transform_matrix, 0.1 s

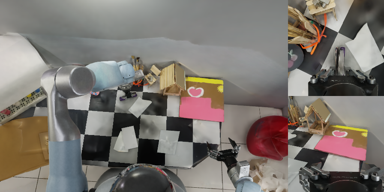R 291 -339 125, 77 19 -61, 25 -97 0, 104. L 505 109 24, 0 0 -100, -91 -42 0, 23. Camera 79 8 1233, 34 1 -94, 7 -100 2
right matrix: 0.587 0.246 0.772 0.291 0.150 -0.969 0.194 -0.339 0.796 0.002 -0.606 0.125; gripper: 0.104
left matrix: 0.419 -0.908 0.000 0.505 -0.908 -0.419 -0.003 0.109 0.003 0.002 -1.000 0.024; gripper: 0.023

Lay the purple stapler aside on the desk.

left matrix: 0.421 -0.907 0.001 0.507 -0.907 -0.421 -0.002 0.111 0.002 0.000 -1.000 0.018; gripper: 0.013
